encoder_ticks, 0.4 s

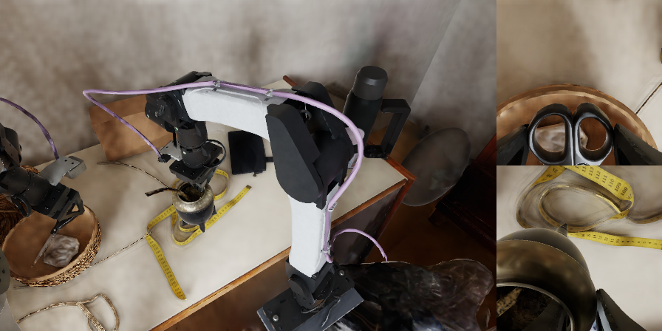R joints 18 98 83 -74 2 -9, 297 -132 161, 2 -3 -100, 45 -89 3, 19. L joints -5 117 95 -58 17 51, 427 143 122, 16 -30 -94, -84 -54 3, 58. Camera -137 16 712, 57 -36 -74, -52 -85 1
2257,3165,2989,1203,2070,1951,19,1996,3375,3131,1392,2238,2623,58

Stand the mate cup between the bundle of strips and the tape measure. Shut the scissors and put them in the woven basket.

2378,3169,3012,1213,2078,2066,6,2014,3353,3060,1481,2283,2641,47
